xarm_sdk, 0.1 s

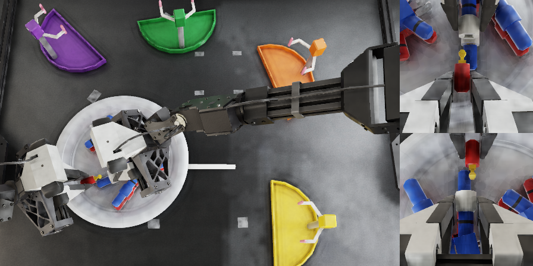R -12 156 41, -26 64 -72, 92 39 1, 19. L -30 211 38, 26 -58 -77, -92 -40 -1, 13. Camera -160 2 802, 28 0 -96, 0 -100 0
right.set_servo_cartesian([-12.3, 155.7, 40.6, 179.0, -43.6, 113.9])
right.set_gripper_position(244)
left.set_servo_cartesian([-29.8, 211.4, 38.1, -179.2, -39.4, -67.2])
left.set_gripper_position(174)

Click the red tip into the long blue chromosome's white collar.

right.set_servo_cartesian([-12.3, 147.0, 25.1, 180.2, -41.7, 113.1])
right.set_gripper_position(0)
left.set_servo_cartesian([-31.7, 203.8, 39.5, -180.2, -39.9, -66.9])
left.set_gripper_position(0)
